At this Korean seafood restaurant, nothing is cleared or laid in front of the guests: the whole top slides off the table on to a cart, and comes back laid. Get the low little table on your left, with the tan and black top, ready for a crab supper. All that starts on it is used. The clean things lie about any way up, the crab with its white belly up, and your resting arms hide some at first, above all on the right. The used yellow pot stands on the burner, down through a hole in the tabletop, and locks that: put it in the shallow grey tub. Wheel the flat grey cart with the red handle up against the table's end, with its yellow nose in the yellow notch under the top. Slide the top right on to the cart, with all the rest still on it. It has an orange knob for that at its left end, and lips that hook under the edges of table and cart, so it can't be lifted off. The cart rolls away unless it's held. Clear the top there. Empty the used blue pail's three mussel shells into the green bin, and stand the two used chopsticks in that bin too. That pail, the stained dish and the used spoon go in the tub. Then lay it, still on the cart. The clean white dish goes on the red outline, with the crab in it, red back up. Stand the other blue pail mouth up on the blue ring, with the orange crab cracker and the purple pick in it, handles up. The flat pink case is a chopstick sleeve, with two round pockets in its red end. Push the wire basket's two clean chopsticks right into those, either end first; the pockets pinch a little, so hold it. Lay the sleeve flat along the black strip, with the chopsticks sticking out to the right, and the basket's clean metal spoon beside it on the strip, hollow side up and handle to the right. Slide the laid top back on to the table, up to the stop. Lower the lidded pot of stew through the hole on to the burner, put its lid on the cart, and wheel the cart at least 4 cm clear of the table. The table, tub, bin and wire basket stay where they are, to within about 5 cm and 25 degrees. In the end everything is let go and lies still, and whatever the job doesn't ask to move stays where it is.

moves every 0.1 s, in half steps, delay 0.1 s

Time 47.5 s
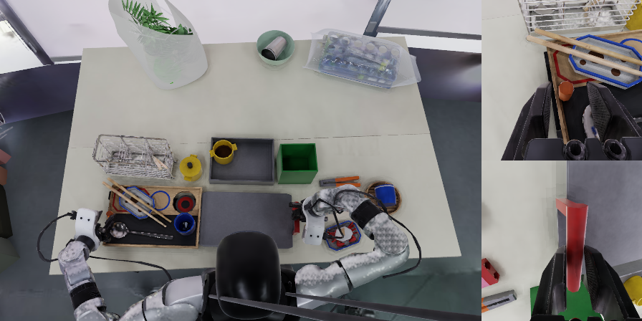C569 R536761307466594502406466502015e577699278 L405758310517561578598499479034e423720238

R494502500 L503544512498498499477
R494502500 L502528499496498499477
R494502500 L501512496496500501488
R494502500 L505510496496502499495
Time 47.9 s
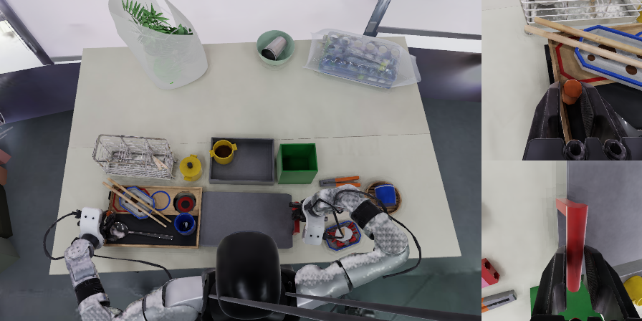C569 R536761307466594502406466502015e577699278 L404763312516560578598500481017e423722240

R494502500 L505510496498502499495
R494502500 L505510496496502499495
R494502500 L505508496496500499505
R494502500 L505508496
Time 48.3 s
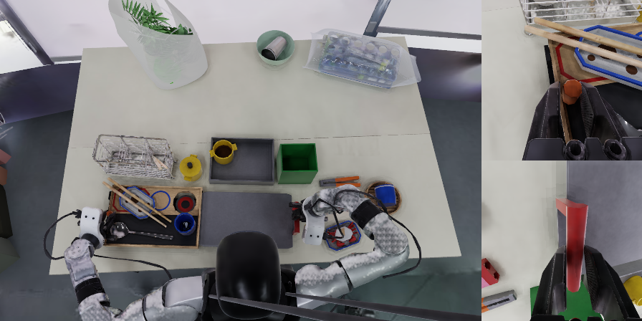C569 R536761307466594502406466502015e577699278 L404763312516560578598500480017e423722240

R494502500 L515508495497502497500
R494502500 L525508495497504497500
R494502500 L548508494499508496500
R494502500 L563508494501510496500
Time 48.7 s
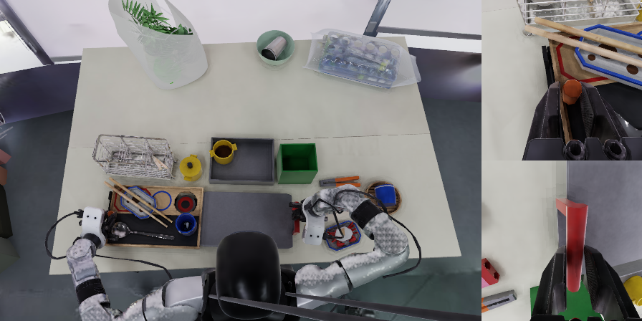C569 R536761307466594502406466502015e577699278 L407763312515560578598502480017e423722238

R494502500 L582506494500512494500
R494502500 L592506494500514494500
R494502500 L572504495500512494500
R494502500 L572502495502512493500
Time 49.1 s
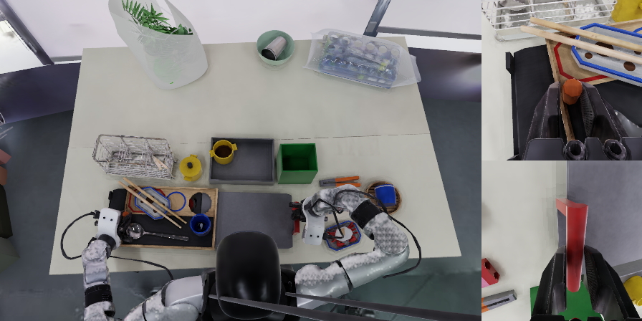C569 R536761307466594502406466502015e577699278 L419763311521559578596501474017e424722235

R494502500 L578502496503512495500
R494502500 L578502496503514495500
R494502500 L582502494501514496500
R494502500 L584502494503514497500
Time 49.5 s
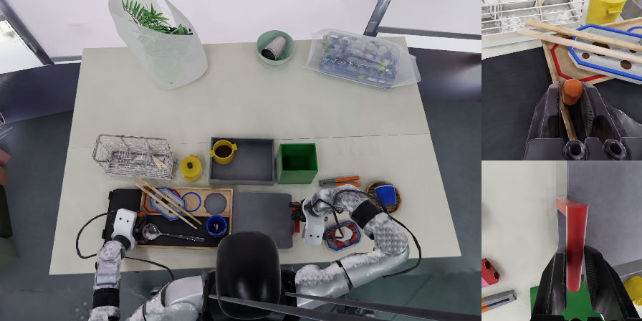C569 R536761307466594502406466502015e577699278 L430763311525557578595501469017e425723232

R494502500 L579500493503514495500
R494502500 L582500494503520495500
R494502500 L588500493503524497500
R494502500 L581502493503524495500e505518503
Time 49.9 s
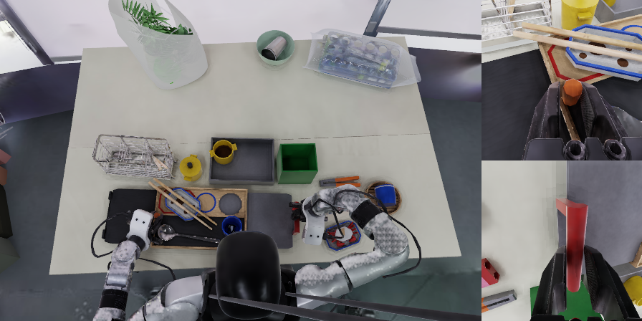C569 R536761307466594502406466502015e577699278 L442763311532555577592501461017e426724232

R494502500 L583500492503526495500e504520507
R494502500 L587502491503528495500
R494502500 L581502491501526496500
R494502500 L578500489501526496500
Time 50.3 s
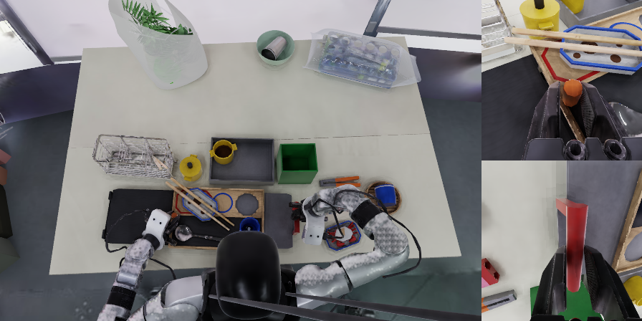C569 R536761307466594502406466502015e577699278 L455763311543553573586500449017e426727234

R494502500 L576500490501524496500
R494502500 L574502489501524496500
R494502500 L553502488499516496500
R494502500 L543502489499514498500
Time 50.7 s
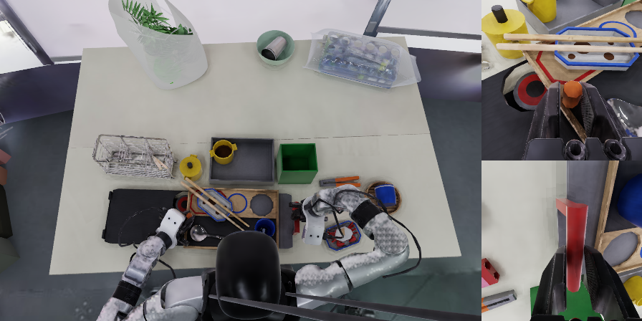C569 R536761307466594502406466502015e577699278 L464763311551551569580500440017e426729237

R494502500 L543502489499514498500
R494502500 L543502489499514496500
R494502500 L538502489499512496500
R494502500 L533502490499510498500
